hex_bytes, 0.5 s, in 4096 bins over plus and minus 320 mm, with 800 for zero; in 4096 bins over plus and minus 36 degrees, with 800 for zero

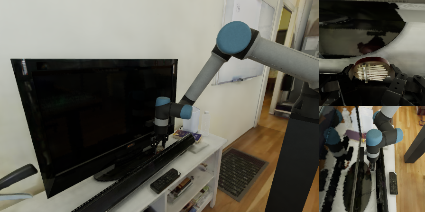R -2 501 786, -7 100 -3, 65 7 76, 65. Camera 868, 0 29 96, 100 0 0

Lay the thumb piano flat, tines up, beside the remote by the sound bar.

6A77405BE7AF77F8DCB43
